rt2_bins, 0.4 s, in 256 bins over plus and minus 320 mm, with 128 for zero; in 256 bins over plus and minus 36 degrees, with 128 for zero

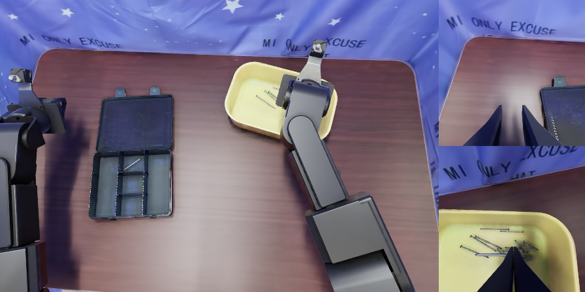R 582 -167 93, 57 -15 -81, -22 -97 2, 0. L 519 387 101, 75 6 -66, 7 -100 -1, 23. Camera 232 -24 723, 31 6 -95, 7 -100 -4

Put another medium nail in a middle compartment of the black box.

0 128 128 128 128 128 128 255 128 128 128 128 128 128 196
